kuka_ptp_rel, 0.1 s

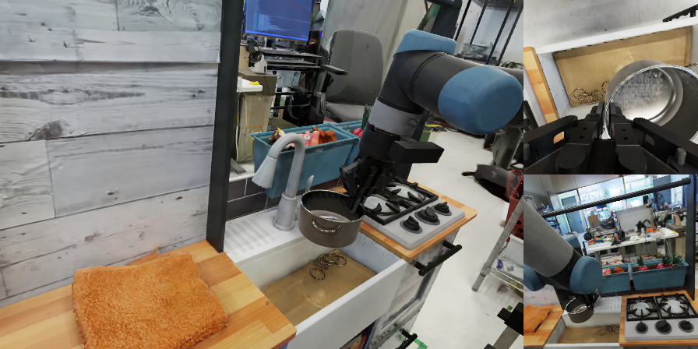R joints -203 -47 106 -154 -86 -193, 626 -98 221, 11 4 -99, 17 98 6, 6. Camera 321 395 509, 70 -58 -43, -58 -80 14

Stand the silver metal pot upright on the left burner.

PTP_REL {A1 -2.05, A2 1.30, A3 -2.81, A4 1.60, A5 0.25, A6 -2.05}
GRIP(0.3)
